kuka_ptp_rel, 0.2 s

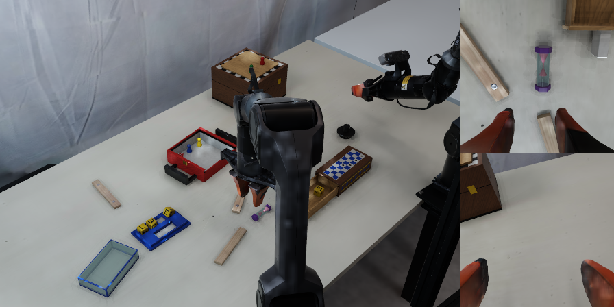R joints -30 94 -15 -31 -49 23, 322 -388 106, 89 -8 -45, -19 -96 -20, 71. L joints -27 108 -68 -3 57 56, 272 100 74, -2 0 -100, -100 -2 2, 31. Camera -301 715 870, 56 -54 -63, -70 -72 0

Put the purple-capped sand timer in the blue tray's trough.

R: GRIP(71.3)
L: PTP_REL {A1 -1.02, A2 0.32, A3 -0.39, A4 -0.04, A5 0.06, A6 -1.02}
L: GRIP(32.1)
